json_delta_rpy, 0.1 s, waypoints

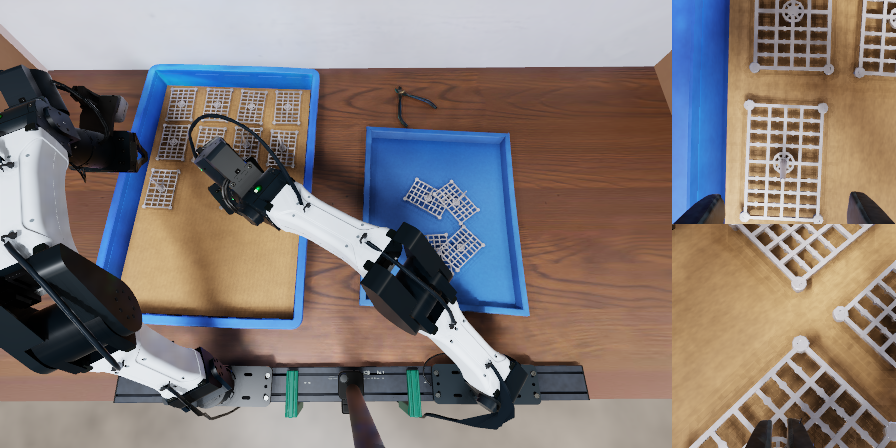R 397 246 110, 51 46 -73, 67 -74 0, 3. L 407 414 193, 42 -3 -91, -3 -100 2, 43. Camera 55 28 794, 34 0 -94, 0 -100 0

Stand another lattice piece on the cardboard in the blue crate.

{"right": {"position": {"x": 0.0, "y": 0.0, "z": -6.0}, "rotation": {"roll": 0.2, "pitch": -0.5, "yaw": -0.1}, "grip": 0.00}, "left": {"position": {"x": -0.6, "y": 0.2, "z": -0.5}, "rotation": {"roll": 0.6, "pitch": 0.2, "yaw": 0.4}, "grip": 0.48}}
